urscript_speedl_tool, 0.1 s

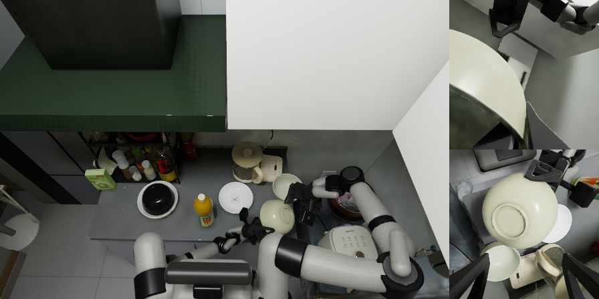R 239 939 395, -35 94 0, -90 -34 26, 68. L 169 1066 346, 73 -66 -16, -47 -32 -82, 5. Camera 1290, -1 83 56, 100 2 0

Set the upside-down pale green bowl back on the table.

speedl(in_tool([0.000, 0.000, 0.000, -0.03, 0.00, 0.04]), a=5) # right
rq_move(59) # right
speedl(in_tool([0.063, 0.032, 0.029, -0.09, 0.33, -0.32]), a=5) # left
rq_move(255) # left
